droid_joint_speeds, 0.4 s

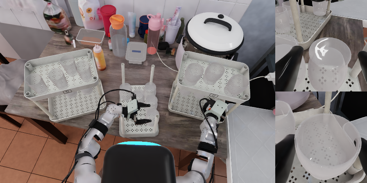R joints -29 -39 -15 22 36 35 -22, 385 -398 109, 75 -53 -40, -58 -82 0, 68. L joints -52 20 -39 41 -34 -5 -58, 334 -58 134, 8 -96 -25, -100 -8 0, 66. Camera -4 6 907, 51 -1 -86, 1 -100 2

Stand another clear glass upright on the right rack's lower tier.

[-0.07, 0.10, 0.08, 0.48, -0.16, -0.43, 0.16, 0.28, -0.09, -0.29, 0.00, 0.56, 0.07, -0.33, -0.06, 0.16]
